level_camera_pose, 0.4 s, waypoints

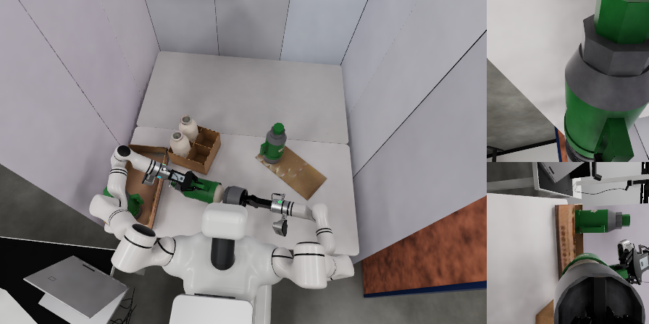R 22 1159 414, -91 29 29, -28 -96 8, 13. L -162 1122 458, 84 52 -16, 28 -17 94, 16. Camera 1354, 2 89 46, 100 -2 0
R505790353409529529472404508013 L460780364584552484528483594016

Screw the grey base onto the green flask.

R503791355409529529472404508000 L459780365584553485528483594000
